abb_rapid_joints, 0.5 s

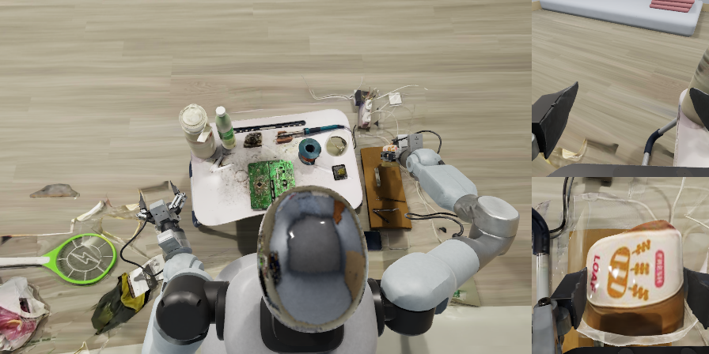R joints -12 38 -56 58 86 -19 2, 569 -445 124, 50 4 -87, 6 -100 -1, 69. L joints 113 -70 -39 -135 -27 2 -32, 339 394 438, 88 40 -26, 42 -91 0, 92. Camera -11 53 1513, 33 0 -94, -2 -100 -1
T_ROB_R: MoveAbsJ [-11.7,37.6,-56.5,57.8,86.4,-19.0,2.3], vmax, fine, tool0;
T_ROB_R: g_MoveTo 68.8;
T_ROB_L: MoveAbsJ [112.7,-70.3,-38.8,-135.1,-27.1,1.8,-32.1], vmax, fine, tool0;
T_ROB_L: g_MoveTo 92.2;

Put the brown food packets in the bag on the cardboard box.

T_ROB_R: MoveAbsJ [-14.7,47.1,-57.0,40.2,84.4,-14.8,-5.0], vmax, fine, tool0;
T_ROB_R: g_MoveTo 29.3;
